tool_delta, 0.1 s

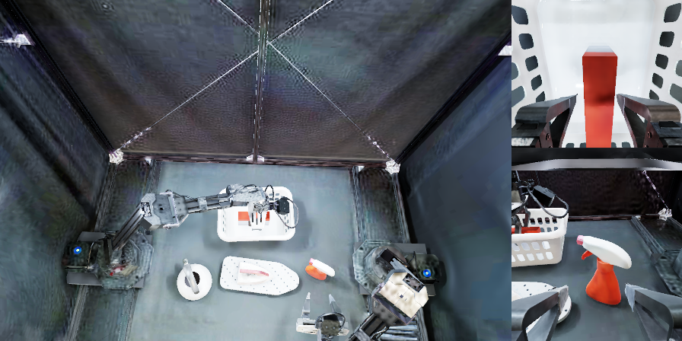R 239 1102 97, 8 32 94, 100 1 -9, 61. L 32 1189 389, -2 100 -1, 2 -1 -100, 49. Camera 1245, 3 90 44, 100 -3 0

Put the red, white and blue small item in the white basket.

R500500500500500500501 L501499497500501500501
